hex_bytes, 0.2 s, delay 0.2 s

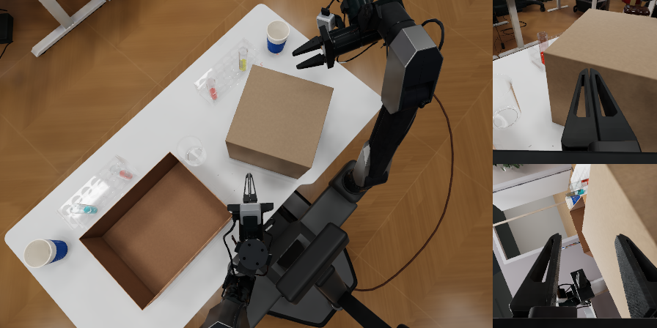R 139 629 417, -92 33 -21, 36 93 -11, 44. L 7 650 105, -3 4 100, 100 -2 3, 0. Camera 878, 0 98 21, 100 0 0

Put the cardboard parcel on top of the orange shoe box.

8A192F8257FE8047EE89572085B8448D57AA7E6FFF
